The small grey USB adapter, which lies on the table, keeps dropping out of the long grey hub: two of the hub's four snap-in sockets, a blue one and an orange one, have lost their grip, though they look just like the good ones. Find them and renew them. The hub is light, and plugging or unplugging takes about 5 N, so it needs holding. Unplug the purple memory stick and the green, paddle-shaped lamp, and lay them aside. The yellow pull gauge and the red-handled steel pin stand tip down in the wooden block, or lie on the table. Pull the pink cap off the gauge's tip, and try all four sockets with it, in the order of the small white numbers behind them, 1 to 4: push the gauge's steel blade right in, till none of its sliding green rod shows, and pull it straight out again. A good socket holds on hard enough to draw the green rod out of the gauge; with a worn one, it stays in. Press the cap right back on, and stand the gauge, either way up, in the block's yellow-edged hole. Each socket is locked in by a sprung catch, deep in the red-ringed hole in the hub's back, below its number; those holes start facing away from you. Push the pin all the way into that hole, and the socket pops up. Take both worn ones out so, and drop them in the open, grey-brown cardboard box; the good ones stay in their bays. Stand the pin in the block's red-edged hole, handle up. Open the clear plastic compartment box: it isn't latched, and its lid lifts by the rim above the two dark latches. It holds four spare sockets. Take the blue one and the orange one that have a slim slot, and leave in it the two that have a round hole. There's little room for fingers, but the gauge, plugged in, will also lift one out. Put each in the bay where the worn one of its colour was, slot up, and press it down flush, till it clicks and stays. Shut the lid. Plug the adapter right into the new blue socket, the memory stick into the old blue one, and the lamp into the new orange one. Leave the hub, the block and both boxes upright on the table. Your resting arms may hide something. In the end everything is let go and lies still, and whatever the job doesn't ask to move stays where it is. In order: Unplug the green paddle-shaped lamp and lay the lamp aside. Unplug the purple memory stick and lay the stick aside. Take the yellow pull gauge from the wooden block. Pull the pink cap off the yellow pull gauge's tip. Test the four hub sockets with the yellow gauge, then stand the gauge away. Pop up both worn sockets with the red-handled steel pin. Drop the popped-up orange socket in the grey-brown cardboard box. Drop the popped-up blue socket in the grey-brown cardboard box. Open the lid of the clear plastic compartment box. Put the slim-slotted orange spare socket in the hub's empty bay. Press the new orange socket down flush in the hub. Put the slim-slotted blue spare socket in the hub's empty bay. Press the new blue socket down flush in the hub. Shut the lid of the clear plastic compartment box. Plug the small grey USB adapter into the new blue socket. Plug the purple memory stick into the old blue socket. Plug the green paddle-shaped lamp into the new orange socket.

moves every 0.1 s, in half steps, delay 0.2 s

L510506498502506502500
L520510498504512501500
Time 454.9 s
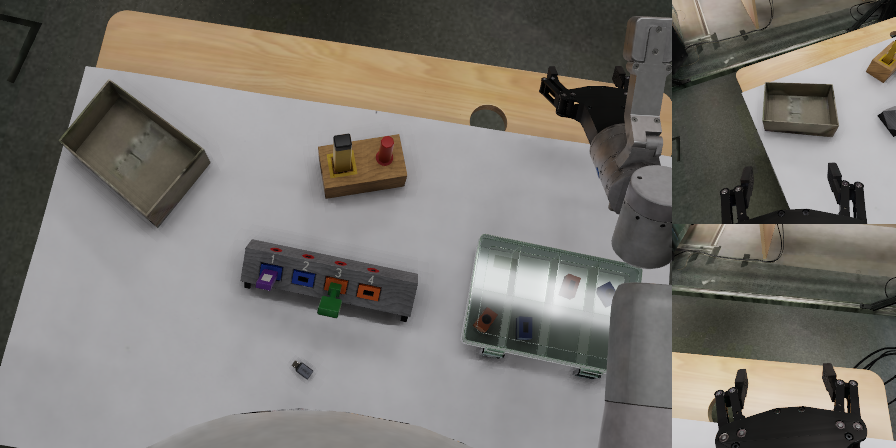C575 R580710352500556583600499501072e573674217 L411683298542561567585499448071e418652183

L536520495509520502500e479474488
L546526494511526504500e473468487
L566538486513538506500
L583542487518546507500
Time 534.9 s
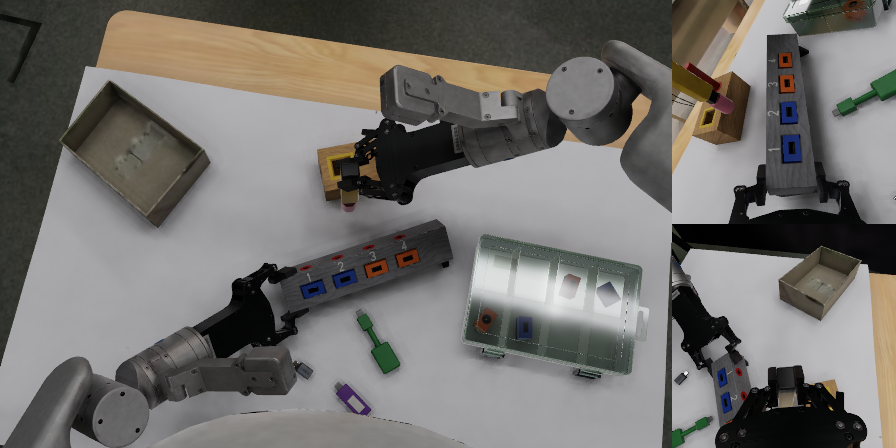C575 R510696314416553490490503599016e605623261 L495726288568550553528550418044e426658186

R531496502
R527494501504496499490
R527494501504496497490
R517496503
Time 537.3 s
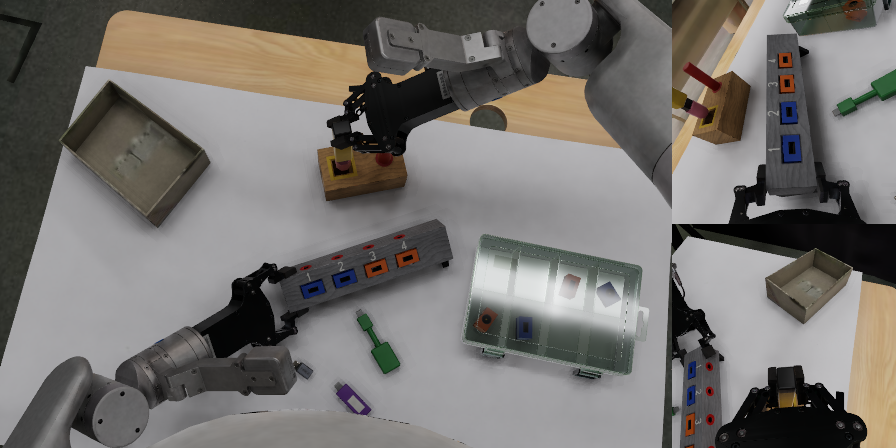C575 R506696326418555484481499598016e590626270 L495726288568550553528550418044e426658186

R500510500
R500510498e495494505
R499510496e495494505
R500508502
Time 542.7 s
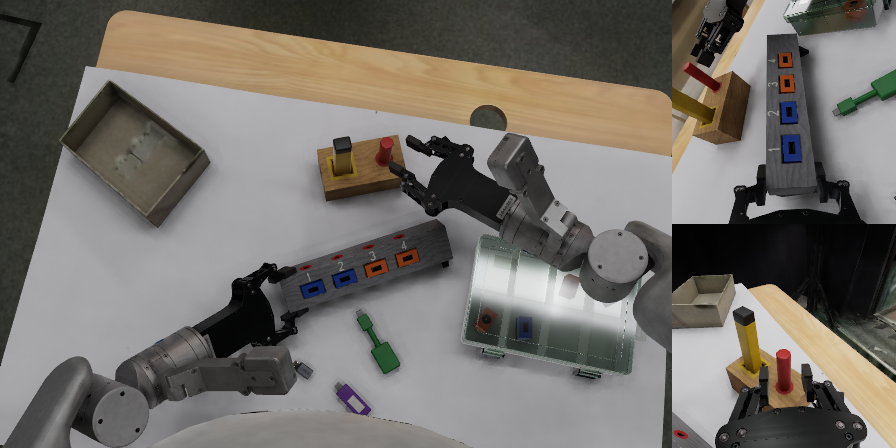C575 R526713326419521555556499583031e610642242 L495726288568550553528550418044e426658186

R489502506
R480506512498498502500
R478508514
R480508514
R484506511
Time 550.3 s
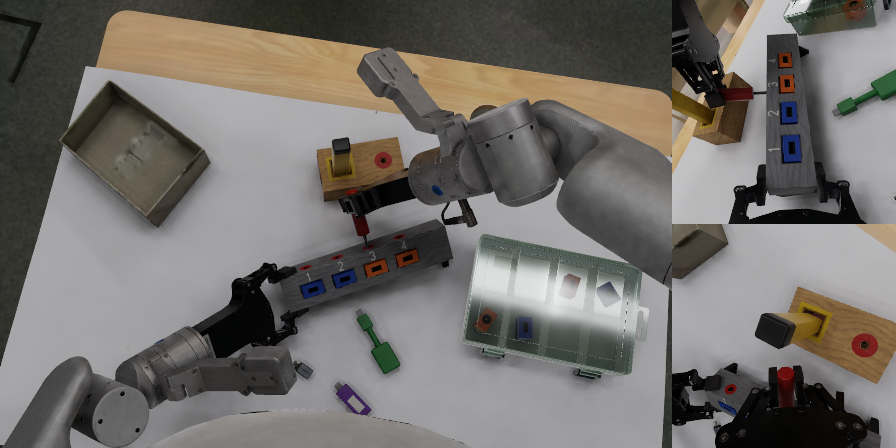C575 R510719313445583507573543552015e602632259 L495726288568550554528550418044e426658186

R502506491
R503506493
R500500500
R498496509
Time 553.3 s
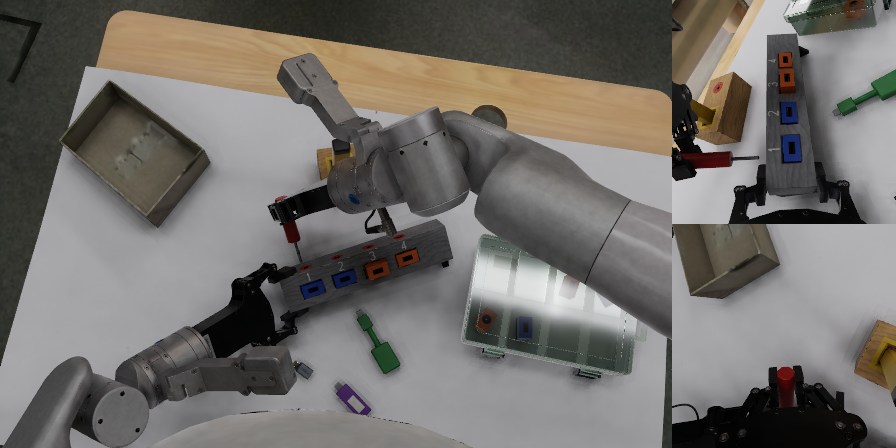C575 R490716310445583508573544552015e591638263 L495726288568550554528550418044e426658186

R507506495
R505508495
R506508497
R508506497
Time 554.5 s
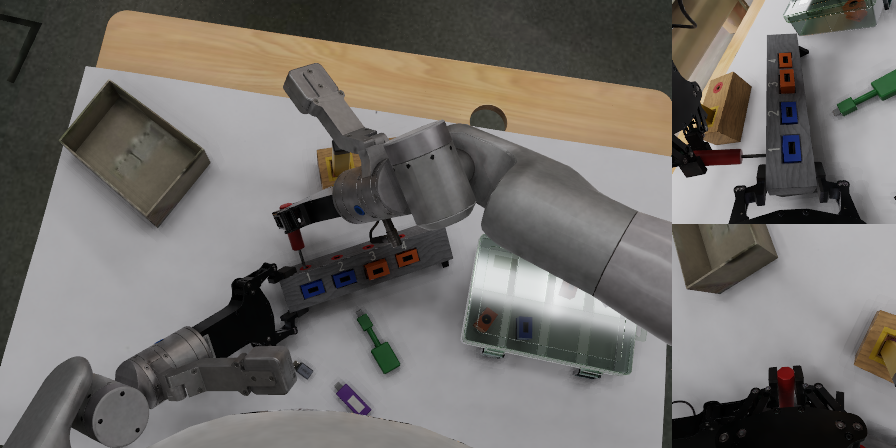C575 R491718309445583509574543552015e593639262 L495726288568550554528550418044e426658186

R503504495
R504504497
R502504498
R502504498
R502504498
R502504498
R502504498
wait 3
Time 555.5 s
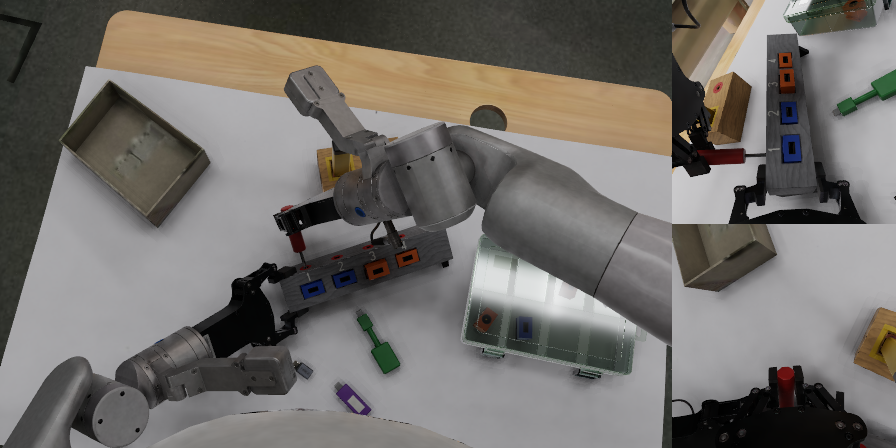C575 R491718308445583508574543552015e593639262 L495726288568550554528550418044e426658186

R502502498
R503504495
R503504493
R503504493
R503504493
R505504493
R504506491
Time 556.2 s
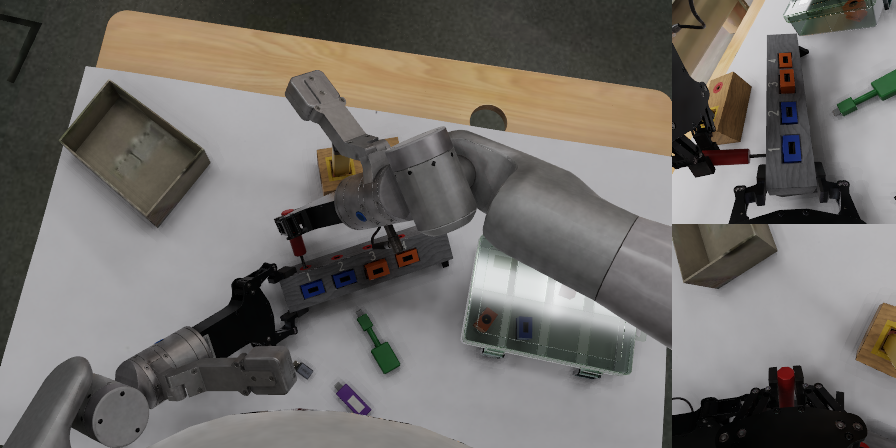C575 R491719307445583508573543552015e593639261 L495726288568550554528550418044e426658186

R504508489
R504506491
R505506493
R500500502
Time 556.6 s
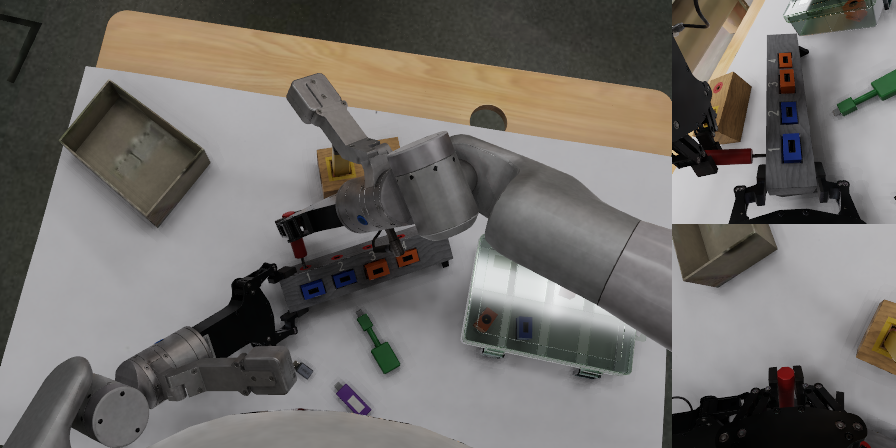C575 R492719307445583509573543552015e594640261 L495726288568550554528550418044e426658186

R498496511
R495490517
R494486521
R492484524
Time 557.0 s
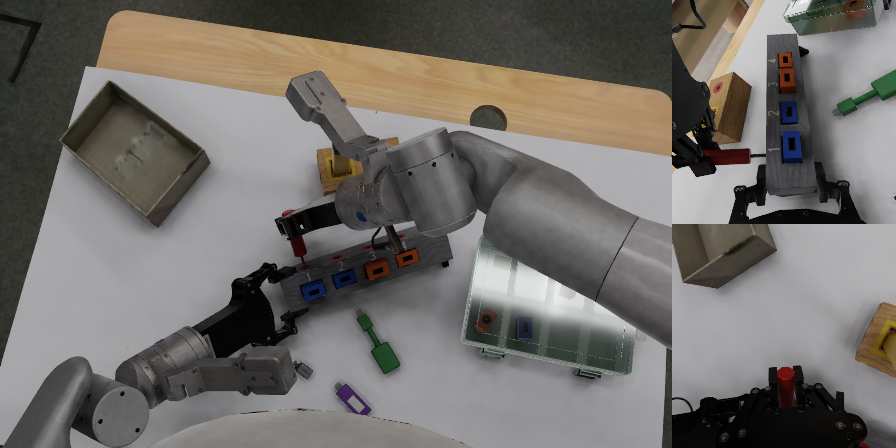C575 R492719307445583508574543552015e593639261 L495726288568550554528550418044e426658186

R492484524
R494488513
R497492507
R499496504
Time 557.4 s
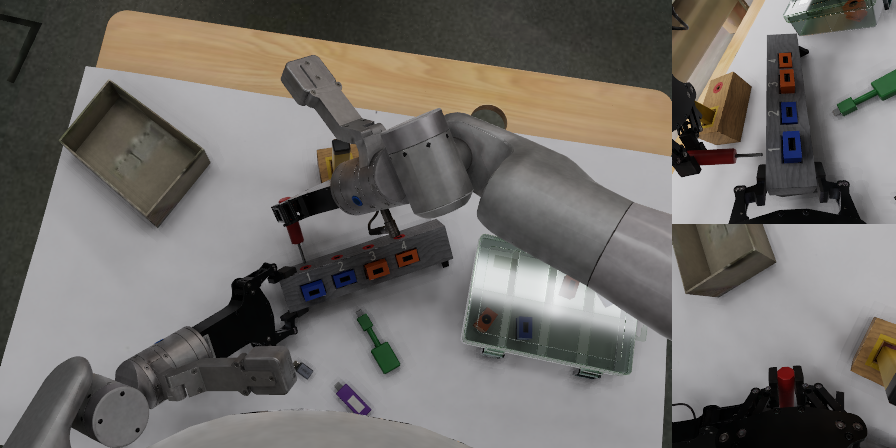C575 R491717311445583508574543552015e591638263 L495726288568550554528550418044e426658186

R499496504
R498496502
R498496502
R498496502
R500496502
R500496502
R500498502
R501498504
R501498504
R501498504
R500496502
R500496502
R507492503505498503490
R515486503511498506490
R532480506520498510490
R542476504527496513490
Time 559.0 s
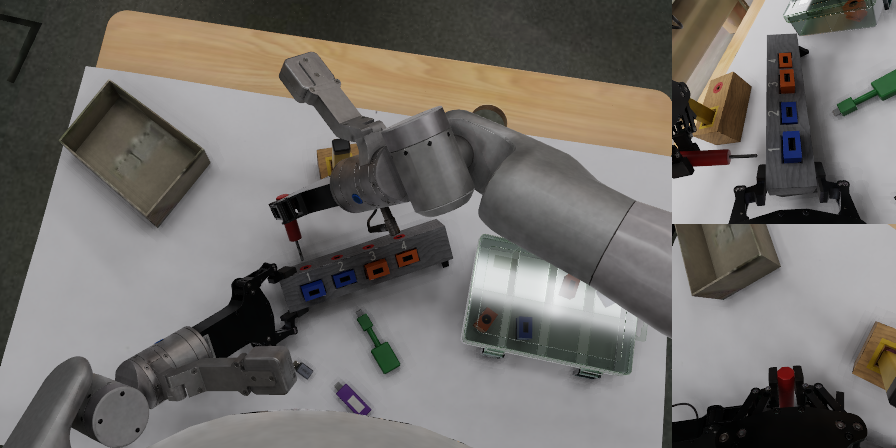C575 R490715311444582509572543554015e593638262 L495726288568550554528550418044e426658186

R562478507535494514490
R575478508540494517490
R596486515544494520490
R607492519549492521490
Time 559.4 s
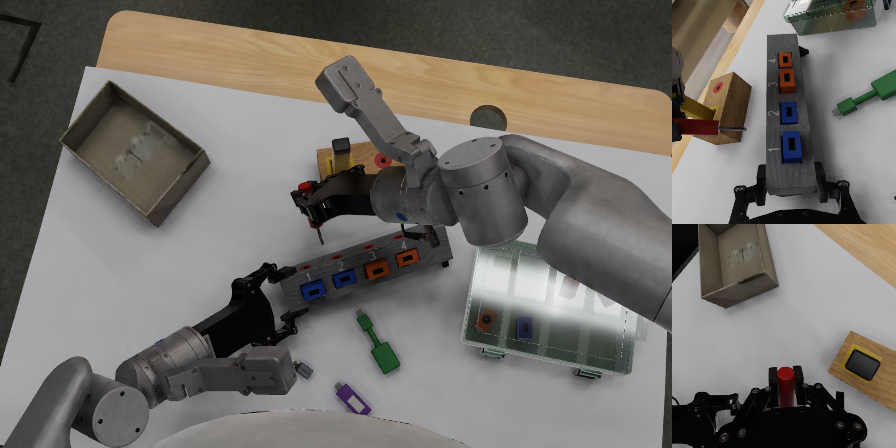C575 R498709314435571524565537567015e605636254 L495726288568550554528550418044e426658186

R617500525548494519490
R618502533546494520490e531512435
R604502534542494519490e512522455
R591504532536496518490
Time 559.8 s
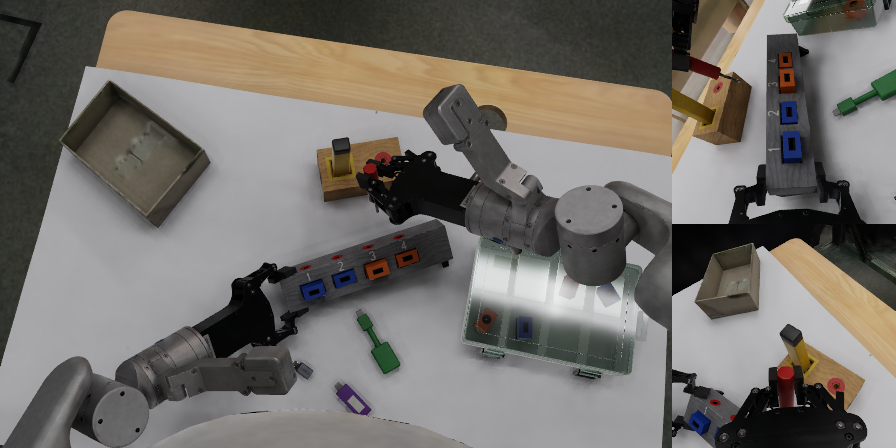C575 R517705319422547541554519582015e616634241 L495726288568550554528550418044e426658186

R568502526529496513490
R553498525524496510490
R532494518516496507490
R523496516509500506490
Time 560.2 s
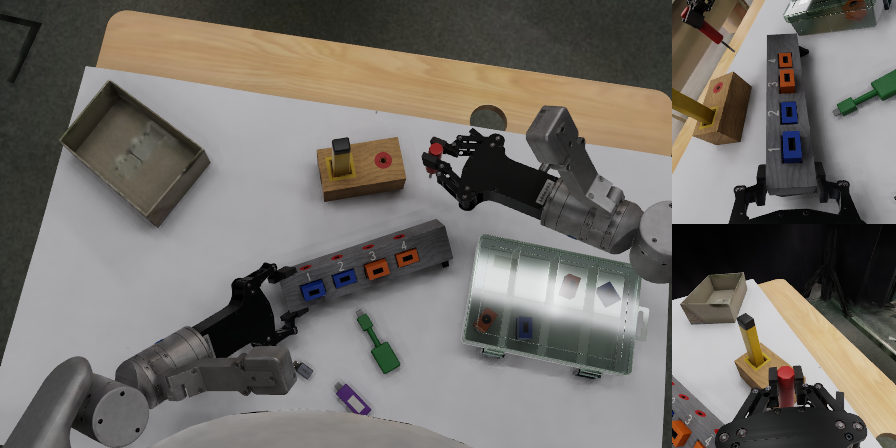C575 R534704325415526547549504587015e617638237 L495726288568550554528550418044e426658186

R510494508505500503490
R504500501
hold
hold
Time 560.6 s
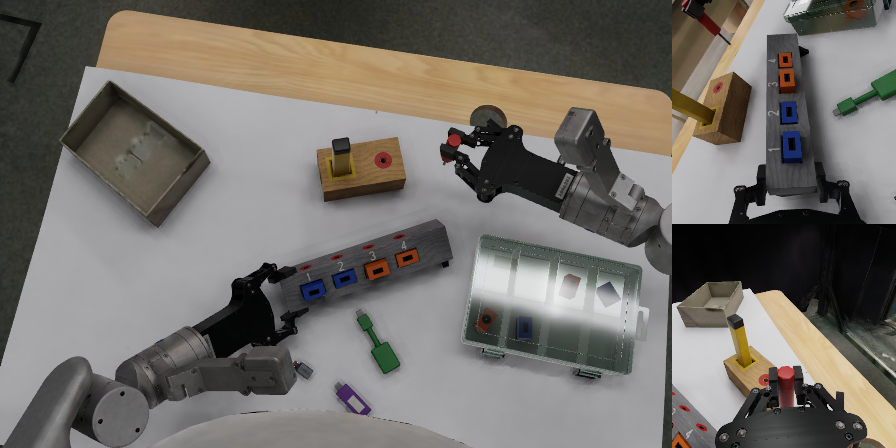C575 R538704327414520547548500588015e615640237 L495726288568550554528550418044e426658186

R488498502
R476498504
R454498506502502502490
R438498507
R432500505
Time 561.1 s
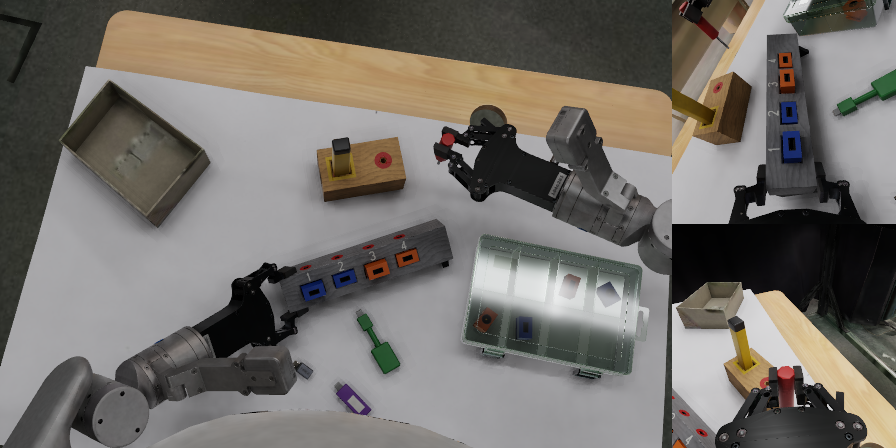C575 R535704328414520548549500587015e614640238 L495726288568550554528550418044e426658186

R432500507500502500490
R448500506
R460500501
R480504504
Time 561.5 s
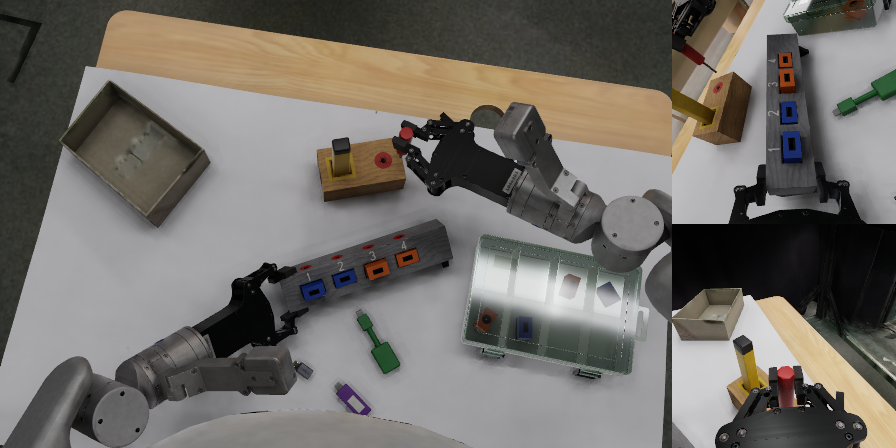C575 R523704329415520549550499587015e611643241 L495726288568550554528550418044e426658186

R490508502
R498510502
R498510500
R498508498e495512495
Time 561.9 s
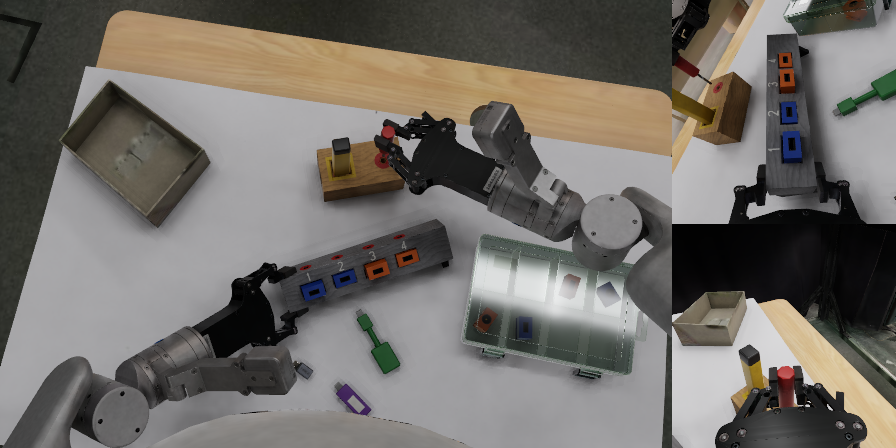C575 R519705330415520549550499587015e609644242 L495726288568550554528550418044e426658186

R498508498e495512493
R500508500
R500506500
R498504500
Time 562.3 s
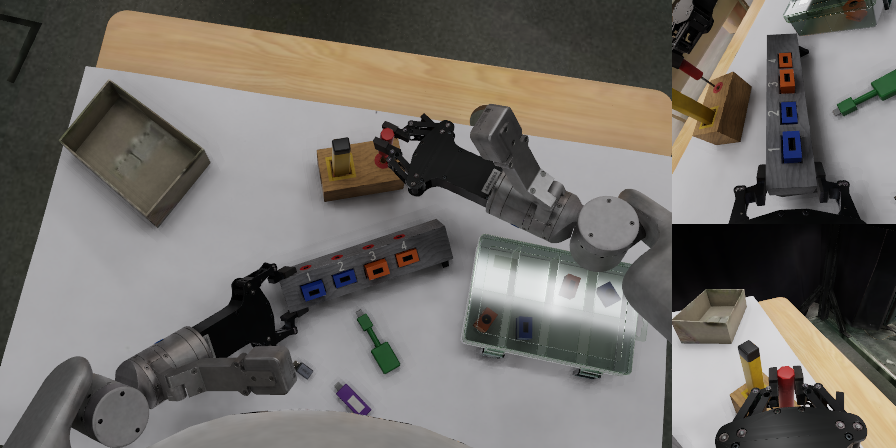C575 R519706330415520549550499587015e608645242 L495726288568550554528550418044e426658186

R498504500
R498504500
R498504500
R498504500
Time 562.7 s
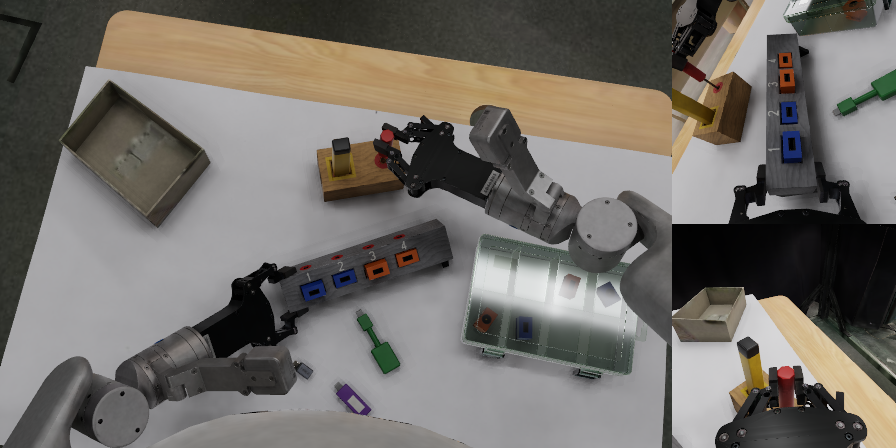C575 R519708330415520549550499587015e608646242 L495726288568550554528550418044e426658186

R500504498
hold
hold
hold
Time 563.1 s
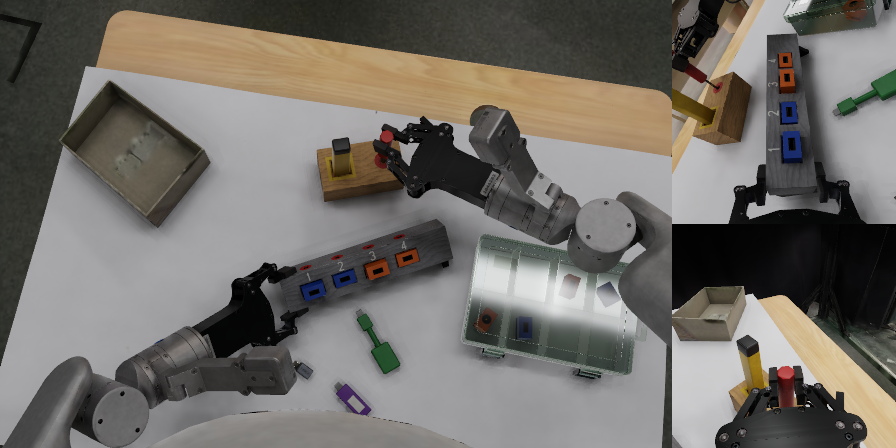C575 R519708330415520549550499587015e607647242 L495726288568550554528550418044e426658186

hold
R498512500
R498522500
R498528500
R498526498
R498516498
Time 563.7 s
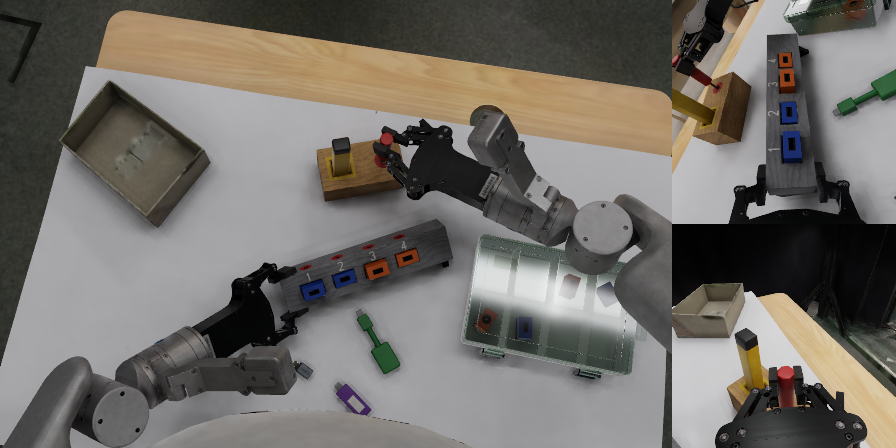C575 R519711330415519549550499586015e606648242 L495726288568550554528550418044e426658186

R498506498
hold
hold
R500500500500500500517 L500500500500500500517
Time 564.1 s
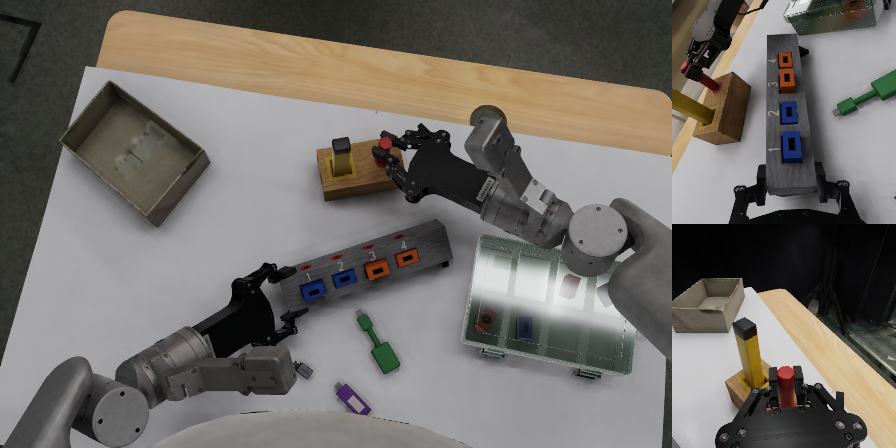C575 R519714330415520549550499586015e604649243 L495726288568550554528550418044e426658186

R500500500500500500517 L500500500500500500517
R500500500500500500515 L502500500500500498515
L506494501
L504494501
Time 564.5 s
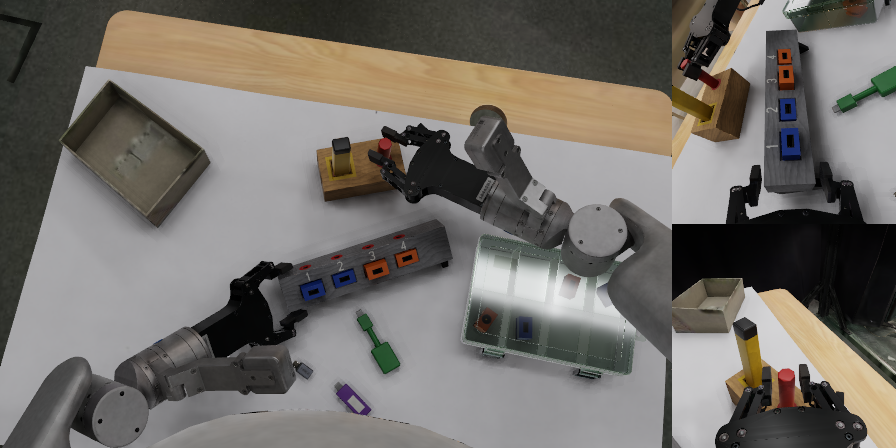C575 R519714330415520549550499587028e604649243 L494727288568551554528550418057e426658186

L504494501
L504494501
L504494501
L504494501
L504496501
L502496500
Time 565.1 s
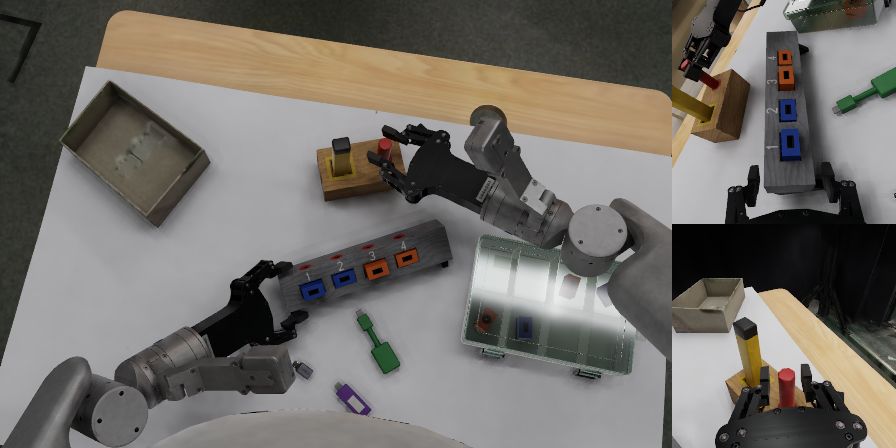C575 R519714330415520549550499587030e604649242 L494727288568550553528550418059e426658186

R507498495 L501486494
R517496491 L499478486
R528496487 L496470478
R531496482 L493464473
R528496485 L498470478
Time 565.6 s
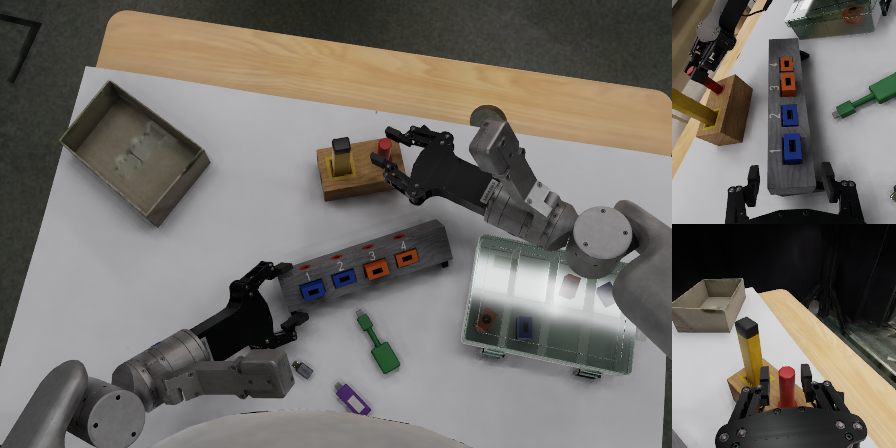C575 R520713329415519549550499587030e605648242 L494724287568549554528550418059e426657184

R522496488 L503480485498498502500
R511498494 L515486495499498504500
R506500497 L528486497497496507500
L546486506498494509500
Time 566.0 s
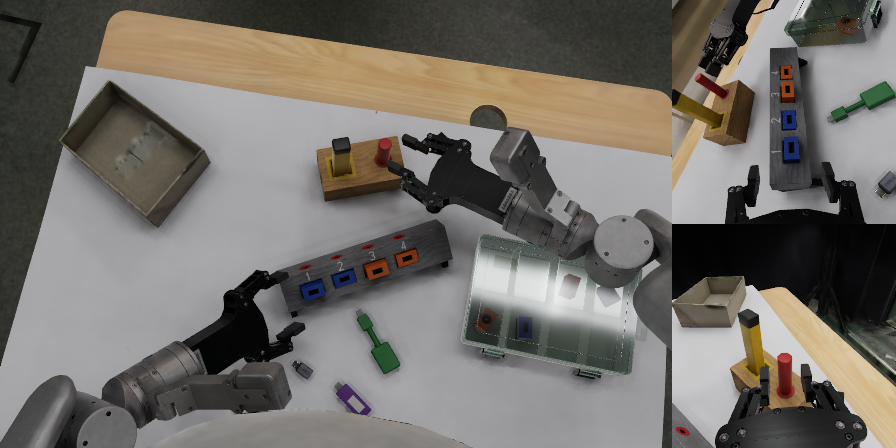C575 R525712326415520549550499587030e608647239 L494719283567551554528550418059e425653180

L563486511496492509500
L575490519496492511472
L580492524498492511472
L573492523498492509481
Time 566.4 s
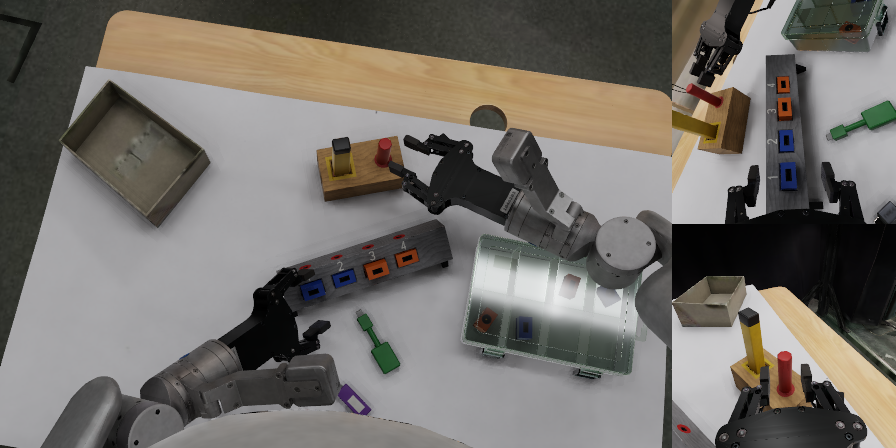C575 R525712326415520549550499587030e609647239 L503718285560558555527550418055e432655179

L562496517498494509495e523530534
L543498510497496507500e498524535
L528498507499498504500
L513498504
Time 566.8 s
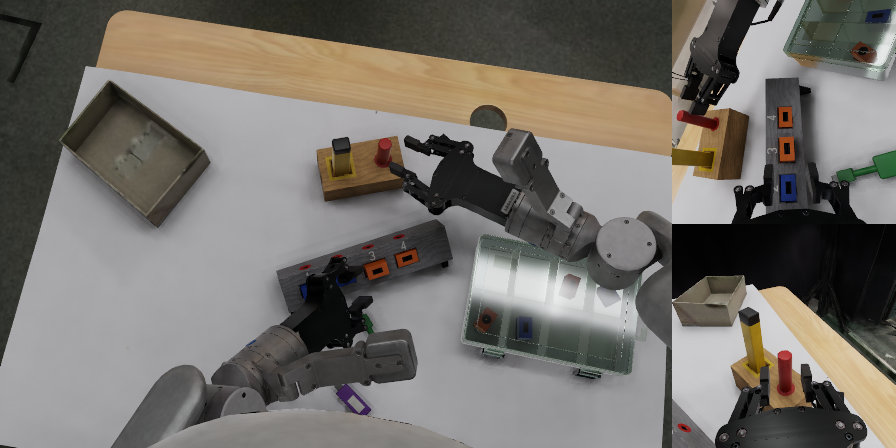C575 R525712326415520549550499587030e609647239 L515718288552564557528550418032e440661184

L508498501
Le493502505
Le493502505
hold
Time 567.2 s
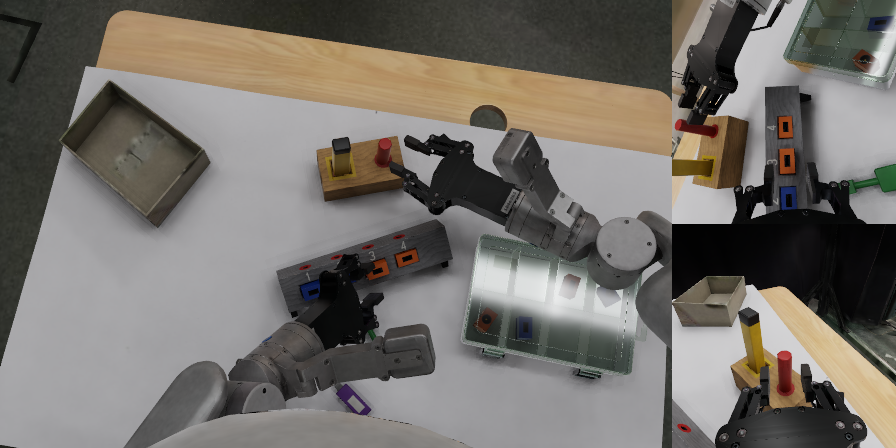C575 R525712326415520549550499587030e609647239 L517718289551565557528550418031e440663186

hold
hold
L503508508
L507516517
L510516521502502500500
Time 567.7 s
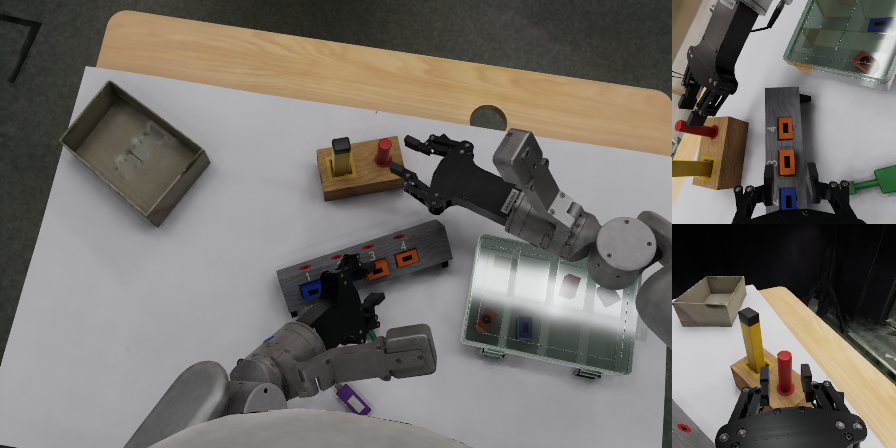C575 R525712326415520549550499587030e609647239 L518718289551565557528550418031e439663187

L512512518e486516533
L509512515e482514532
L508512511
L507508507500500500491
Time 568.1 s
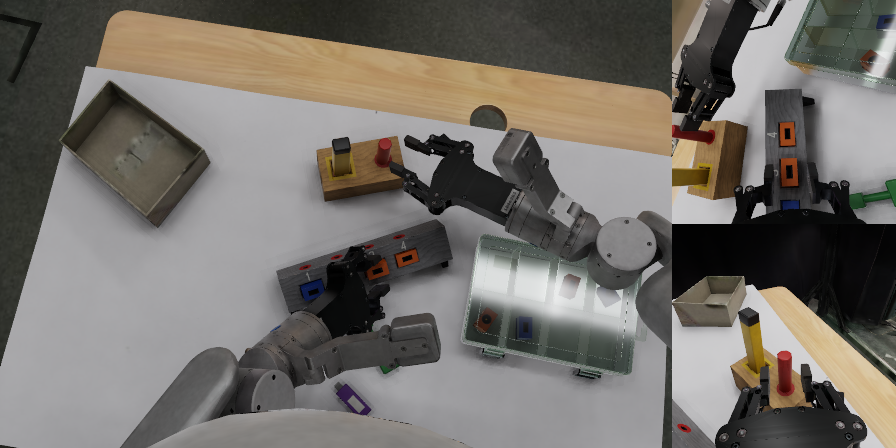C575 R525712326415520549550499587030e609647239 L519721292551564557528550418031e439666191

L507504505500500500491
L505500503500500500494e490504512
Le490502510
L500498500500500500477
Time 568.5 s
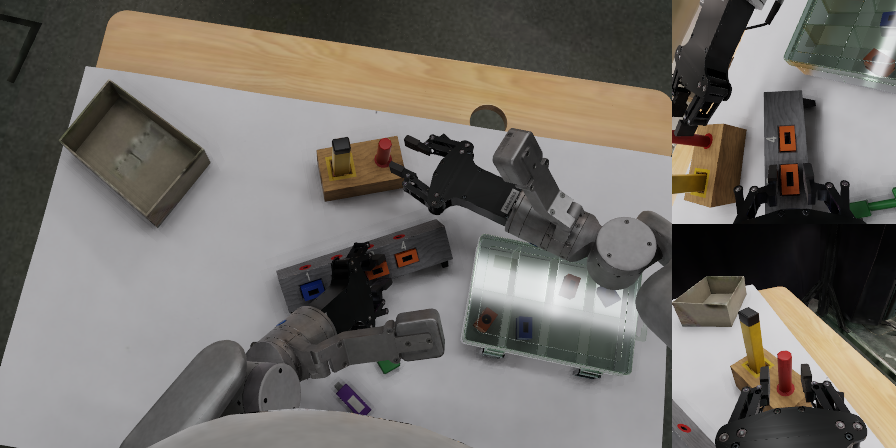C575 R525712326415520549550499587030e609647239 L521723294551565557528550418024e439667194

L500498500500500500477
L500498498500500500486
L502498500500500500486
L502500500500500500486
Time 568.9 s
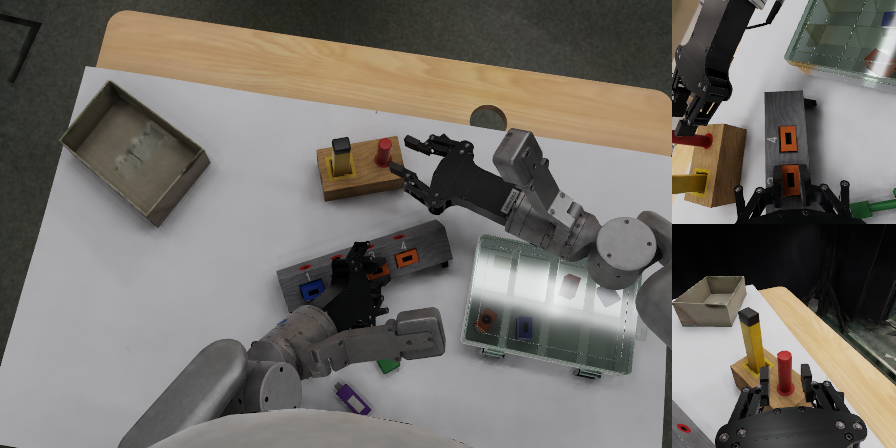C575 R525712326415520549550499587030e609647239 L521723294551565557528550418015e437667195

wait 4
L501492496
L502486491
L504482489
L504482489
L499482494e483498505
L495484497e479500508
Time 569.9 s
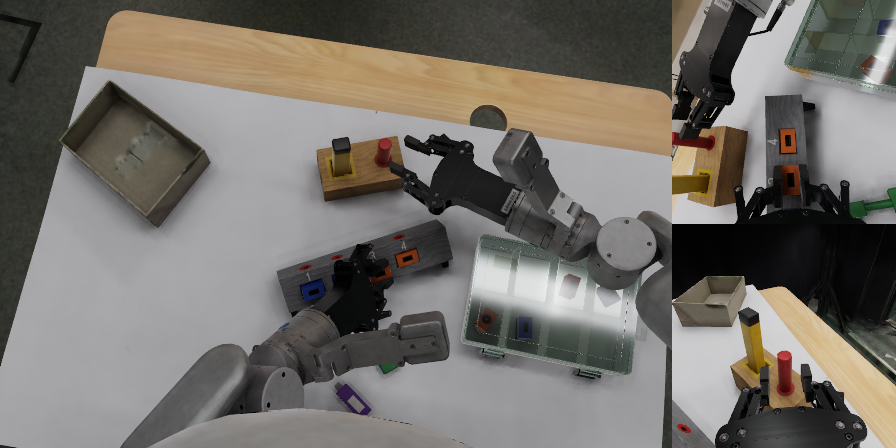C575 R525712326415520549550499587030e609647239 L521720292551565557528550418015e437667194

L483478507498498500490
L474474511494496499490
L452466525492492501490
L437462534490490502490
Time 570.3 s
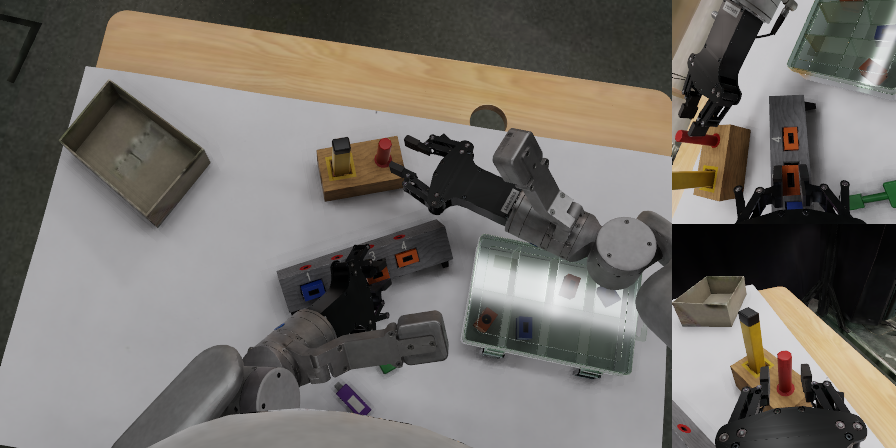C575 R525712326415520549550499587030e609647239 L519717292551566556528548417015e434667195

L415460548488488502490
L399462557489488504490
L387470570491486508490
L383478573491484508490
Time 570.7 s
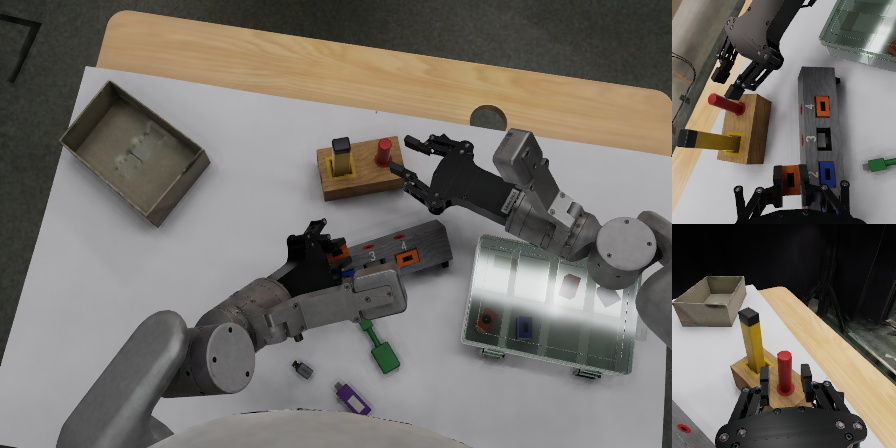C575 R525712326415520549550499587030e609647239 L506710298546572552533540415015e431667199

L382486575491484508490
L382494575492486510490
L380502575492484510490
L382506575492484510490
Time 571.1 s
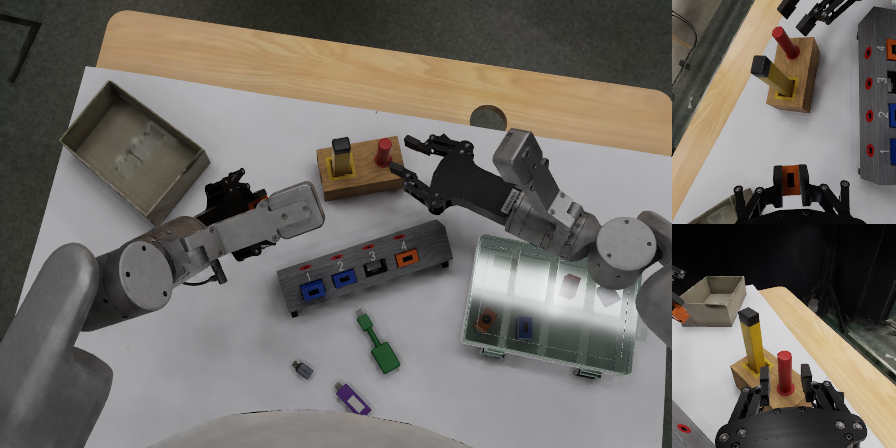C575 R525712326415520549550499587030e609647239 L483708312537578550540535415015e424668208

L383510571490484510490
L385512570490482510490
L400512561490482510490
L412510553487484508490e457476563
